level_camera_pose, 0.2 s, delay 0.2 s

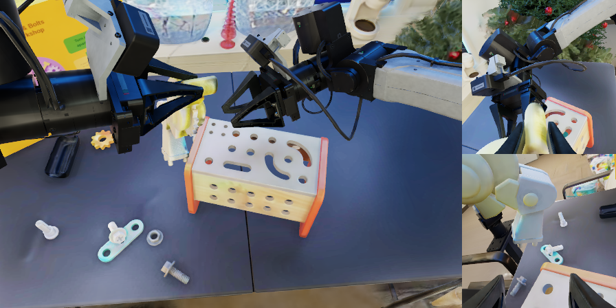R 10 391 342, -90 20 -40, -31 36 88, 48. L -46 250 258, 88 23 42, 40 13 -91, 17. Camera 631, 1 83 56, 100 -1 0
R503598336410520460469536588048 L488563314588523542540513409017

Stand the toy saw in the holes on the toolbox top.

R501596334411519458466535587048 L494564313592519533529523407003
